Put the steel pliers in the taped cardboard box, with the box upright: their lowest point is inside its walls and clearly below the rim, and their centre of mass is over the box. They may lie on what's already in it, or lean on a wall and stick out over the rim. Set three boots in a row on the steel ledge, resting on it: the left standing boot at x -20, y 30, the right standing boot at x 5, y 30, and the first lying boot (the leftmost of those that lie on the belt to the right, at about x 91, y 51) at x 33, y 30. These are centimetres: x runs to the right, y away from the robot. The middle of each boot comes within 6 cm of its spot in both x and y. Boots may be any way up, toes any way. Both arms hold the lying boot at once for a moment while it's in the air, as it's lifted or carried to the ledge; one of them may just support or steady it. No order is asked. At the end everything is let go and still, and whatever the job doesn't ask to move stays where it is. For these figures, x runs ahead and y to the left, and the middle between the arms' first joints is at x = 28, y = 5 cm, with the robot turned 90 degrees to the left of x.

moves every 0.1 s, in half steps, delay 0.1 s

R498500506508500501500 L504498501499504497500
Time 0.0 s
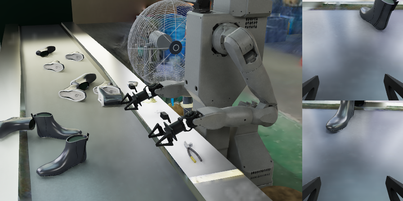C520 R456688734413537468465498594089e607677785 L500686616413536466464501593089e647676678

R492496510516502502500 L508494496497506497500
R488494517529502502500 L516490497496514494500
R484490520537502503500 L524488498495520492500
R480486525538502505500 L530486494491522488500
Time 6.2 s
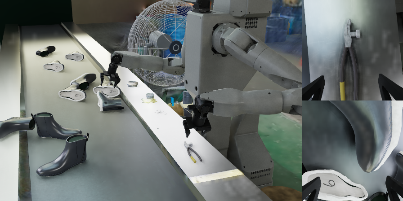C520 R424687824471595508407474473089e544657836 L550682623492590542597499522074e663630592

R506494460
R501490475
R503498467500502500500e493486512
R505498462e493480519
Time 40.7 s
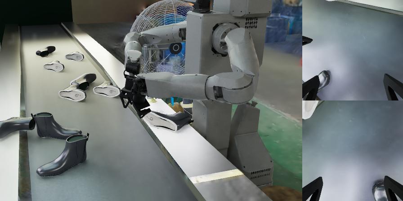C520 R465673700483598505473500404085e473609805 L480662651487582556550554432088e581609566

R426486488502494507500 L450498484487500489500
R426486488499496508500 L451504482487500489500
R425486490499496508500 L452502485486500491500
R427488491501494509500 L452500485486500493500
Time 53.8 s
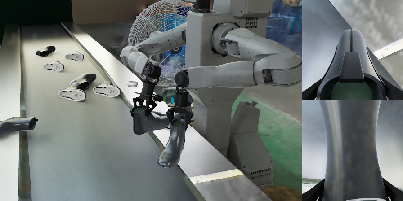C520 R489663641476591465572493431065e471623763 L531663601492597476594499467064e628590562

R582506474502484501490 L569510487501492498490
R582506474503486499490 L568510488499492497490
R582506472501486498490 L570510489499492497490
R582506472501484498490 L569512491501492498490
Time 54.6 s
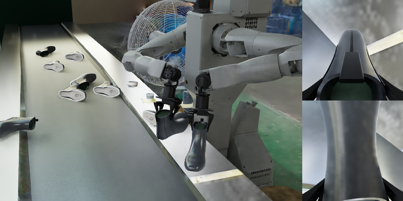C520 R517665630483591461583493445065e475627746 L553664597493597475597500476064e653580571

R584510475501486498490 L589530496503490492490e556446533
R583516477501486498490 L586538493502490490490
R576518479502486501490 L564540493499492496490
R559532490503490499490 L536540500
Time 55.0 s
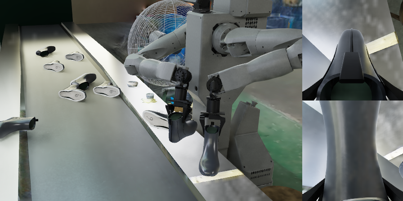C520 R531666626486590460588493453065e479630738 L566669596496597475598499481064e661572576

R542542496501494498490 L526540503
R525546503e530550506 L518538504e481488489
R519540505e530552511 L511532506e477488487
R518532504 L513532505
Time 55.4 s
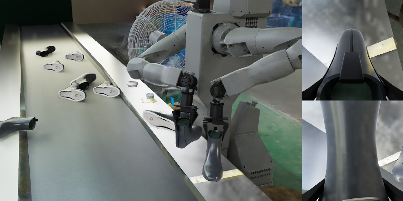C520 R537673624487590459589493455065e483635735 L568674595495596474598501482064e661571576

R521526506 L525532507503500492490
R516514502 L518518504
R513512500e521532507 L508512501
R515516501e524538509 L508514501
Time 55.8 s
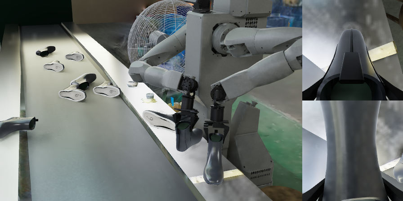C520 R538677624486590460589493455065e485639736 L570678596496597475598499482064e659570574

R514520503 L508518503
R514524509 L509518503e488492493
R509514505 L509514503e488490493
R508508503e518526509 L513512505
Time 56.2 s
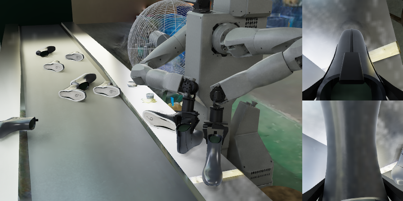C520 R539680624487590460589493455065e488643737 L569679596495597474598500482064e657571574

R511508504e521530507 L521512506502498494490
R513508505501498498525 L514508503501498498527
R512510507503496499525 L510506502501498498527
R508502503501498498522 L510506502501498498524
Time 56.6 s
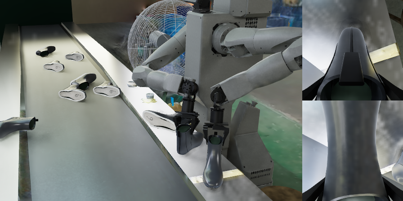C520 R539680624487590459589493455077e490646738 L570680596496596474598500482075e656570573

R511510506 L511508506503500497505
R510512508 L507506505
R507508505 L505504504
R505506504 L503504503
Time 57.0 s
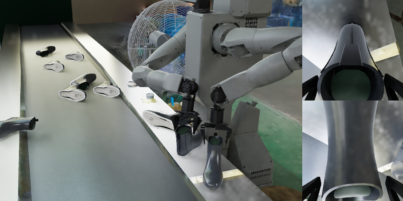C520 R539679624487590459589492456089e490646738 L570680596496596474598500482089e657570573

hold
hold
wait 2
R501476504 L500476500
R503452510 L500452500
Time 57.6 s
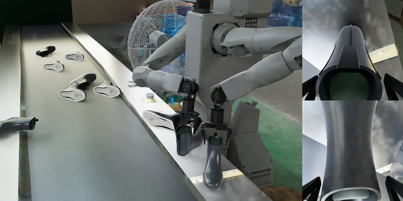C520 R539680624487590459589492456089e490646738 L570680596496597474598499482089e657570573

R505412517 L501412496
R501386520 L500386494
R503390516 L498406493
R504406512e451412472 L500438494e523464523
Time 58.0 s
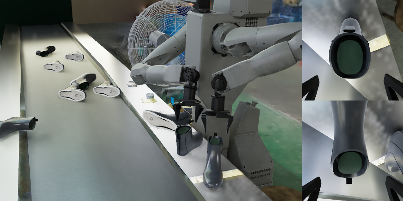C520 R541663629488591460590492456089e487641736 L570664596496597475598499482089e663562579

R504450508e451412478 L501474498e505478508
R493470502e455418484 L504492499
R489480496 L506502502
R494492498
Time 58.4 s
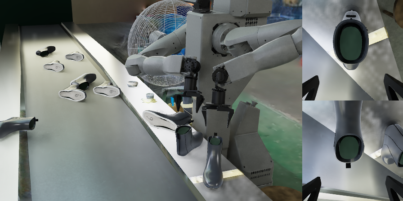C520 R541654630488590459590492456089e480629733 L570658595496597474598500483089e666558581

hold
hold
hold
hold
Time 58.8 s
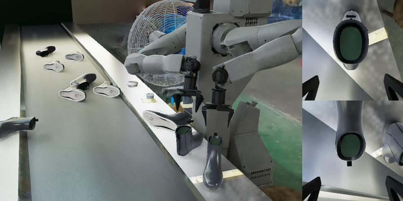C520 R541654630487590459590493456089e479628733 L570658596496597474598500483089e666558581

hold
hold
hold
hold
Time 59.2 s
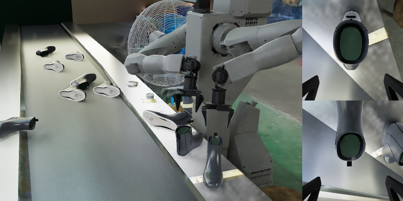C520 R541654630487590459590493456089e479628733 L570658596496597475598500483089e666558581

hold
hold
hold
hold
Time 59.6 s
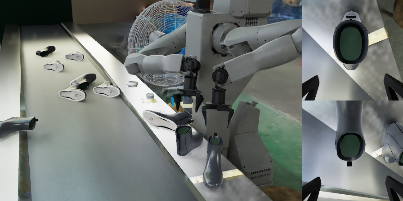C520 R541654630487590459590493456089e479628733 L570658596496597475598500483089e666558581

hold
hold
hold
hold
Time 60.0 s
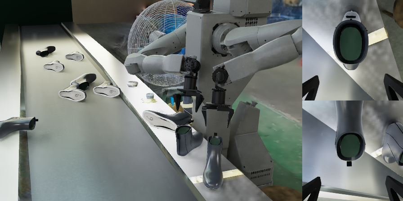C520 R541654630487590459590493456089e479628733 L570658596496597475598500483089e666558581

done
